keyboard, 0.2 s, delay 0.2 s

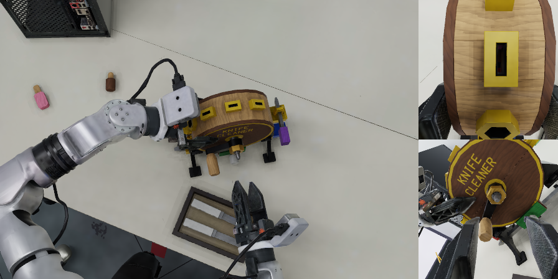R 63 812 170, -19 0 98, 60 80 11, 39. L -1 787 284, 84 51 17, 19 1 -98, 62. Camera 942, 0 95 30, 100 0 0

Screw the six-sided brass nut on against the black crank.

L> x35
